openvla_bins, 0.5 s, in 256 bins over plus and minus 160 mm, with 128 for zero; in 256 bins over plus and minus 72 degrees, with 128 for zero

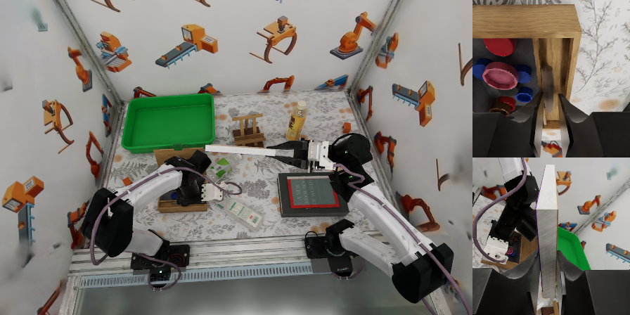R 94 -15 696, -99 -6 -11, 7 -100 -7, 17. L -187 163 956, 3 51 86, 4 86 -51, 17. Camera 950, -2 -52 -85

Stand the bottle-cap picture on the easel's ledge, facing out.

128 128 128 128 128 128 0 139 111 94 132 148 126 111
